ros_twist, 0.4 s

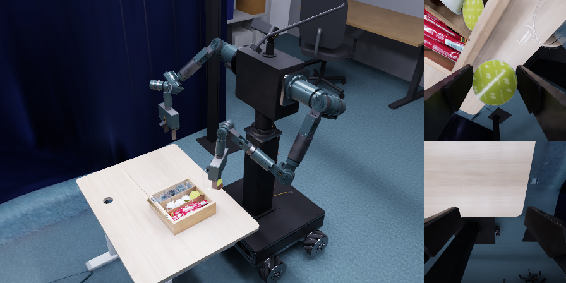R 424 -276 158, 0 0 -100, -1 -100 0, 79. L 422 164 122, 5 -7 -100, -79 -61 1, 53. Camera 1211 1300 1300, -46 -68 -56, -83 56 0

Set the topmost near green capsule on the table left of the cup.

right_twist: {linear: {x: 0.000, y: 0.000, z: 0.000}, angular: {x: 0.00, y: 0.00, z: 0.00}}
right_gripper: {position: 0.080}
left_twist: {linear: {x: -0.019, y: 0.008, z: 0.000}, angular: {x: 0.06, y: 0.02, z: 0.02}}
left_gripper: {position: 0.050}
